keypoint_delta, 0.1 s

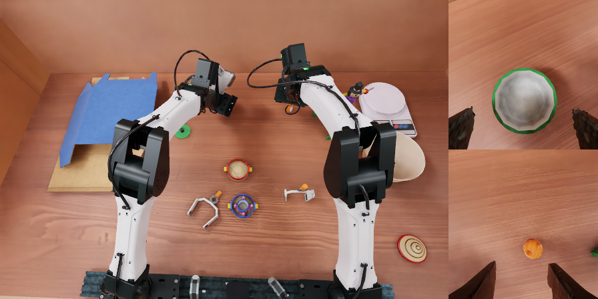R 191 657 517, 12 86 49, 96 1 -26, 42. L -32 682 526, 32 79 53, 85 0 -52, 78. Camera 752, -4 90 44, 100 4 0

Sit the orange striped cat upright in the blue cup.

R505508500507503494498502495 L500500500504500498496500502
